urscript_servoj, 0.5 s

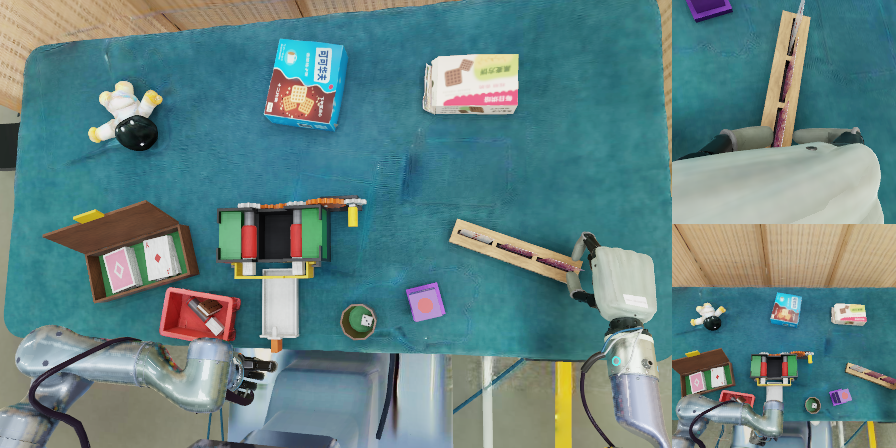R joints 19 -64 -3 -73 -74 59 25, 353 -497 99, 21 48 -85, 97 -19 14, 17, tips -4 98 109, -20 124 138, -25 92 89, -46 87 89, -60 89 72. L joints -75 -115 -52 -89 -76 100 10, 155 29 55, 27 -64 -72, -11 72 -68, 0, tips 19 96 101, 46 113 126, 43 85 81, 56 87 66, 71 88 55. Camera 342 -253 906, 10 19 -98, 1 -98 -19
servoj([0.3359, -1.1243, -0.0606, -1.2808, -1.2991, 1.0270, 0.4413]) # right
rq_move(213) # right
set_thumb([-0.004, 0.098, 0.109]) # right
set_index([-0.020, 0.124, 0.138]) # right
set_middle([-0.025, 0.092, 0.089]) # right
set_ring([-0.046, 0.087, 0.089]) # right
set_little([-0.060, 0.089, 0.072]) # right
servoj([-1.3101, -2.0004, -0.9069, -1.5447, -1.3307, 1.7514, 0.1828]) # left
rq_move(255) # left
set_thumb([0.019, 0.096, 0.101]) # left
set_index([0.046, 0.113, 0.126]) # left
set_middle([0.043, 0.085, 0.081]) # left
set_ring([0.056, 0.087, 0.066]) # left
set_little([0.071, 0.088, 0.055]) # left

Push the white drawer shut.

rq_move(217) # right
set_thumb([-0.004, 0.098, 0.110]) # right
set_index([-0.020, 0.125, 0.138]) # right
servoj([-1.3330, -1.9912, -0.8316, -1.4893, -1.3549, 1.6569, 0.1999]) # left
